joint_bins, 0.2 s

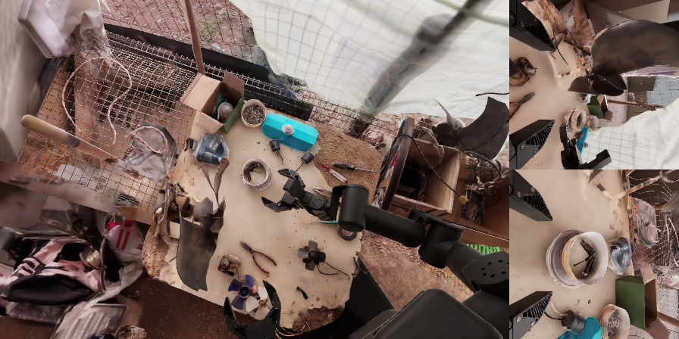R joints -12 -19 36 -108 -33 47 -20, 504 -3 34, 71 36 -60, 45 -89 0, 108. L joints 73 9 8 -149 8 -3 -3, 264 232 191, 96 -12 -26, -12 -99 0, 108. Camera 344 137 1088, 21 -11 -97, -50 -86 -1

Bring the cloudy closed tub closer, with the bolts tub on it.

124 134 135 155 141 97 139 255 128 128 128 128 128 128 128 255
